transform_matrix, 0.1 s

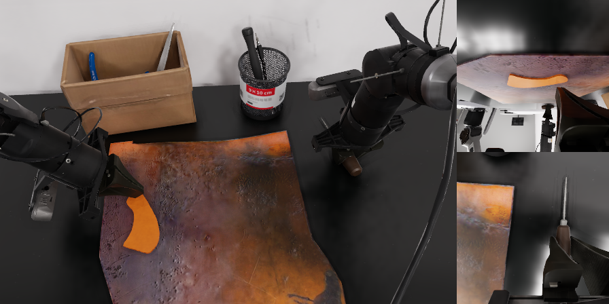R 461 -171 13, 16 4 -99, 26 -97 0, 22. L 393 172 35, 4 -62 -78, 100 6 0, 0. Camera 40 30 575, 61 -1 -79, -4 -100 -2
right matrix: 0.953 0.257 0.161 0.461 0.254 -0.967 0.040 -0.171 0.166 0.003 -0.986 0.013; gripper: 0.022
left matrix: -0.044 0.998 0.037 0.393 0.781 0.057 -0.622 0.172 -0.624 0.001 -0.782 0.035; gripper: 0.000

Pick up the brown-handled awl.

right matrix: 0.948 0.264 0.176 0.467 0.260 -0.964 0.044 -0.167 0.181 0.005 -0.983 0.013; gripper: 0.046
